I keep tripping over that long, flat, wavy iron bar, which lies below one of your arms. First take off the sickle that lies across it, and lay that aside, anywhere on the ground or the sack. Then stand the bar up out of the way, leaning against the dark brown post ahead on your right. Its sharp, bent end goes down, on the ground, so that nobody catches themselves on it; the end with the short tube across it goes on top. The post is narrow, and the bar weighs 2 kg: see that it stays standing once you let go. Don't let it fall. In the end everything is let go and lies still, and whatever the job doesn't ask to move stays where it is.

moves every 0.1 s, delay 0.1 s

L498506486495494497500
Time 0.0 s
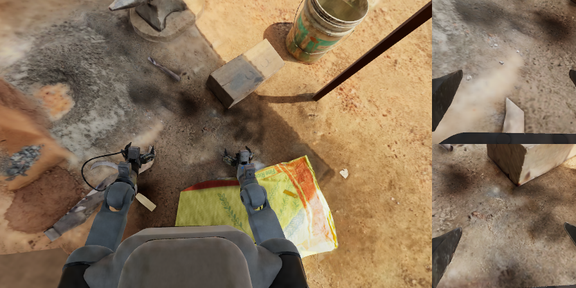C574 R550772325484557581598504517102e585712177 L443769324511559580599498488102e417714174

L497512472491489495500
L501508479494493496500e504494488
L499507479494492496493e498493490
L497510472491489495493
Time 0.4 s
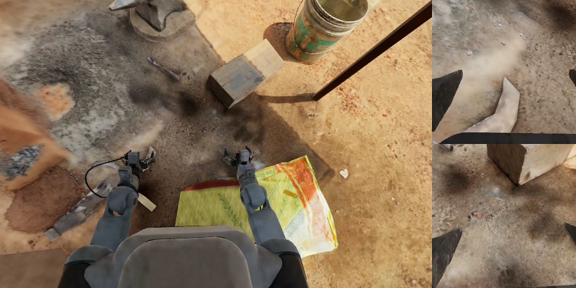C574 R550772325484557581598504517102e585712177 L441773315504566575600492502100e421713169

L502508478493493495495
L499507479494493496495e500494491
L496511471491489495500e502493489
L501509478494493496500
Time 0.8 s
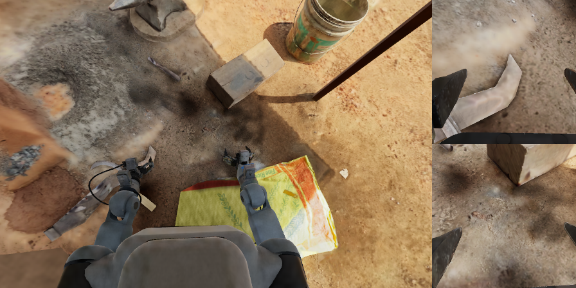C574 R550772325484557581598504517102e585712177 L441778304499575566597486518093e425711165

L501507479494492496495
L498511471491489494500e508495491
L499508479494492496500e492494496
L497507480494493497495
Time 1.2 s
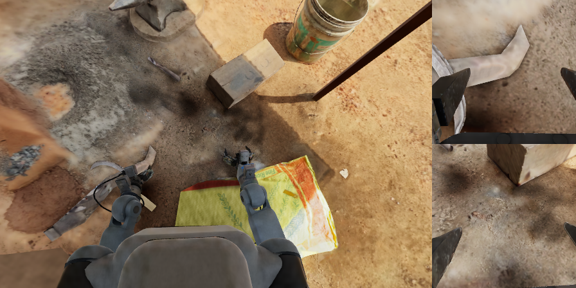C574 R550772325484557581598504517102e585712177 L440782295496581558593482531088e428709161

L499511472491490494500
L499508479494492496500e500496495
L498508479494492496500e493495497
L498511471490490495500
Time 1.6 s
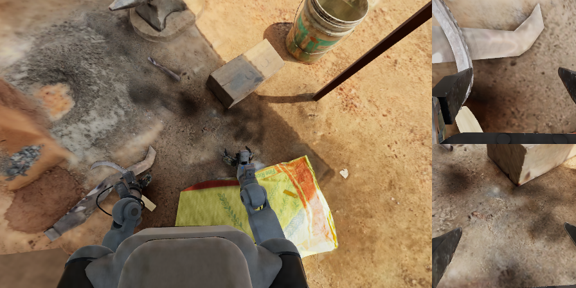C574 R550772325484557581598504517102e585712177 L440785287495586550588480543085e429708159

L499508479493492497500
L498507481494492496493e494496497
L496511471491489494493e491494496
L496508479494493497495
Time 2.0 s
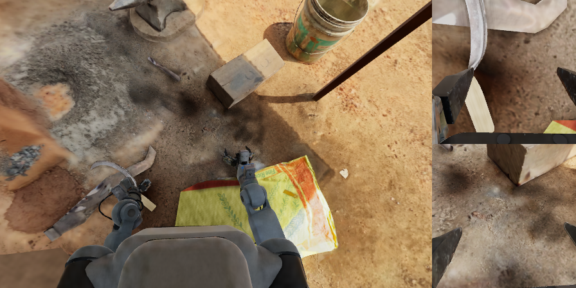C574 R550772325484557581598504517102e585712177 L439790275496593537578480559079e431707158

L498507482495493497495
L498508479493491496500e492496498
L497509478493492497500e483495500
L497505488496497499500
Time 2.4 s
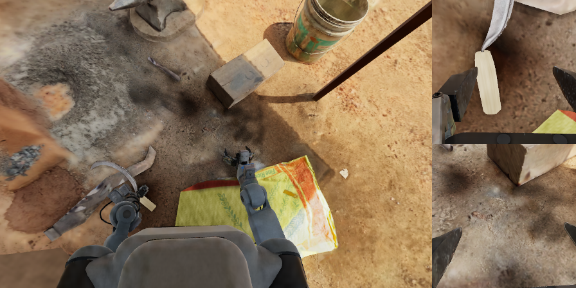C574 R550772325484557581598504517102e585712177 L438792268496596529570482569075e429705157

L501505489497497498495
L499505488497496498495e481495502
L498506487496495498500e473494503
L497505490496498499500
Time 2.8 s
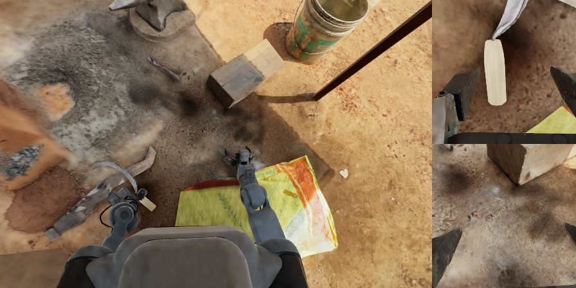C574 R550772325484557581598504517102e585712177 L437794263498597524565483574070e424704157

L500504492497498499500
L499503494498497499500e482496504
L500503493498497498500e478494504
L498503493498499499500
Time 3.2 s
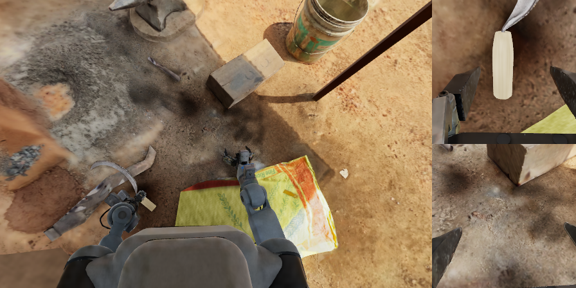C574 R550772325484557581598504517102e585712177 L437796261499598521562484577070e419703158

L500502494
L499502496
hold
hold
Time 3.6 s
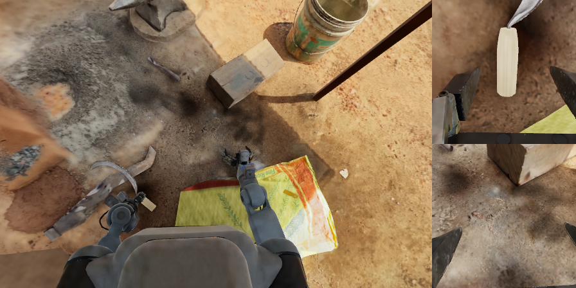C574 R550772325484557581598504517102e585712177 L438796259500598519561485578070e417702158

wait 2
L498515501500499500495
L498530503499499501495
L498523502
L501521503500500500494e496506509
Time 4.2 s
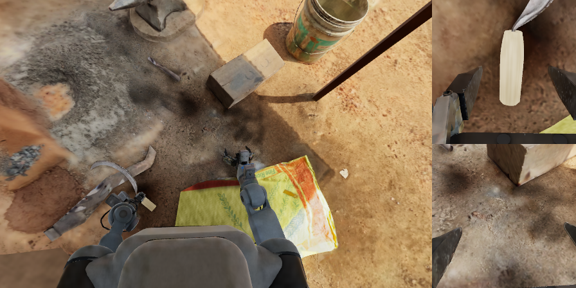C574 R550772325484557581598504517102e585712177 L436803259499598519561486578066e417704160

L500523504501500499494e495506510
L498523502
L497519503
L499516504
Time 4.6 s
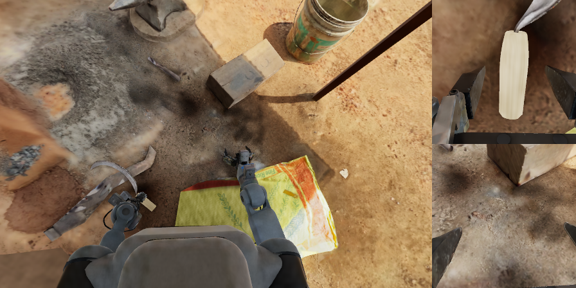C574 R550772325484557581598504517102e585712177 L436812261500598519560485578061e416706163

L500513503
L501508502
L501507502500500500494
L501507503500500500494
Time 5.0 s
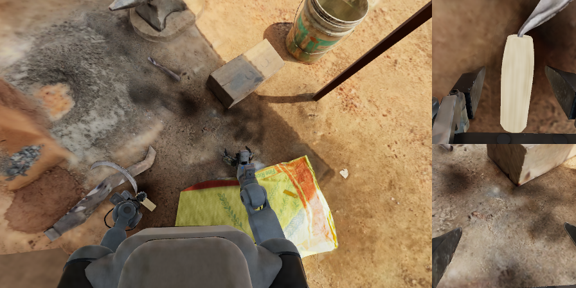C574 R550772325484557581598504517102e585712177 L436816261499598519561485578059e416708165

L501507503
L501507503e496503506
L501507503e496503506
L501505502
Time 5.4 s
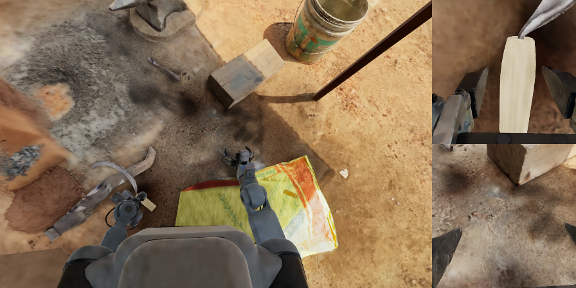C574 R550772325484557581598504517102e585712177 L436819262499598519561485578055e416709166

L501502501500500500460
L501500501500500500460
L501500502500500500460
L500500501500500500468
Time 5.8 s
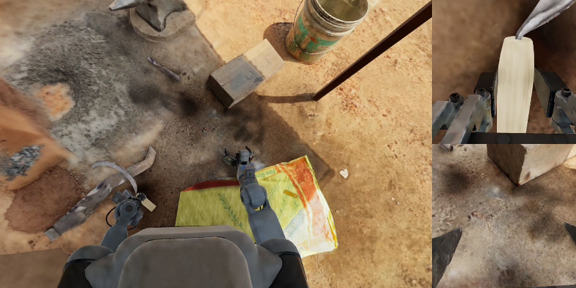C574 R550772325484557581598504517102e585712177 L436820262499598519561485578033e415709167

L500500501500500500468
L500500500500500500468
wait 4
L500477504
L499455507
L500443515
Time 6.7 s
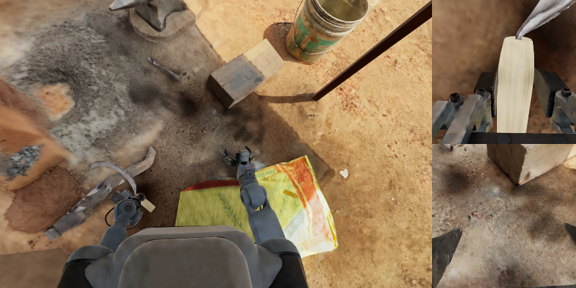C574 R550772325484557581598504517102e585712177 L436812262499598517560487579033e415708166

L500444516
L500453523503500500490
L499461530504499500490
L498474537504499499490
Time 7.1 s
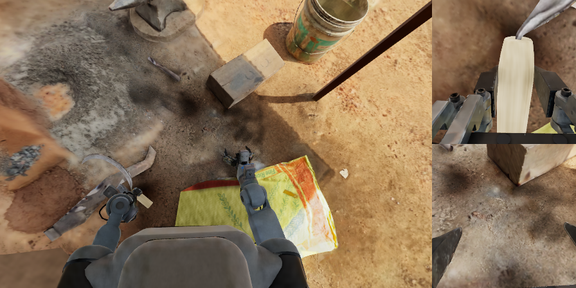C574 R550772325484557581598504517102e585712177 L435794270498598519560486579033e414709168

L498484540504498499490
L497490534504498499490
L498495533503498499490e493511526
L497498536502498499490e491512530
